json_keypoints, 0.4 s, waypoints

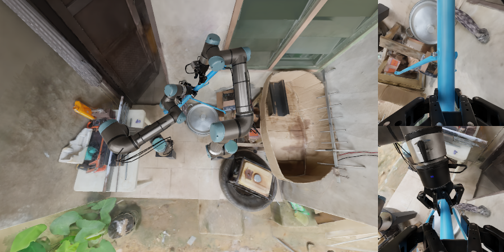R 428 -4 516, -12 23 -97, 91 42 -1, 58. L 420 10 410, 48 -53 -69, 82 55 15, 37. Camera -204 33 1351, 32 2 -95, 3 -100 -1
{"right": {"points": [442.1, -31.3, 632.4, 392.6, -20.8, 516.7, 463.4, 12.4, 515.9]}, "left": {"points": [362.3, 74.3, 493.1, 443.4, 25.7, 413.9, 396.9, -5.3, 405.5]}}

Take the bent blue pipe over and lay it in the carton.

{"right": {"points": [449.4, -51.1, 547.4, 399.2, -39.0, 432.3, 469.7, -6.7, 431.1]}, "left": {"points": [362.4, 74.6, 492.5, 428.3, 15.8, 410.6, 411.8, 4.9, 407.6]}}
